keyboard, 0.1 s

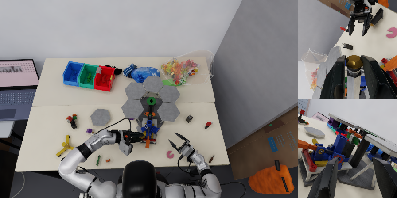R 141 968 288, -76 -14 63, 62 -42 66, 43. L -22 866 259, 93 36 12, -24 80 -55, 20. Camera 1102, 1 88 47, 100 -1 0

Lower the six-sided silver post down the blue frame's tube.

R> d10 s4 e1 l2 x1 L> x20
